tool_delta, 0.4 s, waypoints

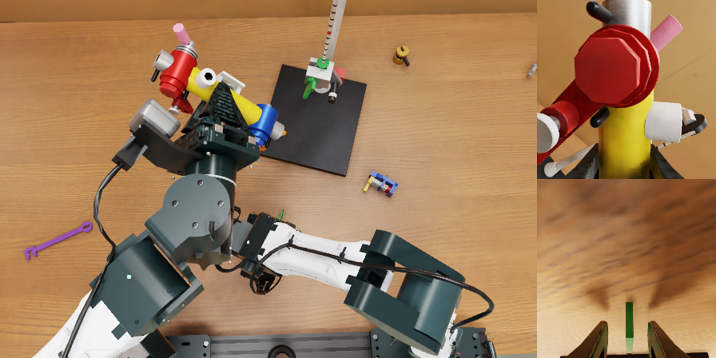R 19 905 203, 17 88 44, -93 -1 37, 27. L -59 482 265, 4 7 100, 58 -81 3, 28. Camera 928, 0 95 32, 100 0 0

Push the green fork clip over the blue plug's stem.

R501500500500501500496 L500500500500500500472
